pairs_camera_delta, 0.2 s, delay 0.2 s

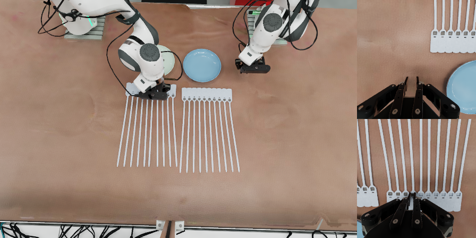R -102 -128 1095, -1 30 95, -100 -5 1, 11. L 336 -246 1120, -1 31 95, -100 -3 0, 27. Camera 1022, 1 -31 -95

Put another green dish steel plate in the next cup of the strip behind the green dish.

R: position x=-2 y=-3 z=-2 rotation rx=+0.1 ry=-0.2 rz=-0.5 grip=-1 | L: position x=+0 y=+0 z=+0 rotation rx=+0.0 ry=+0.0 rz=+0.0 grip=-1
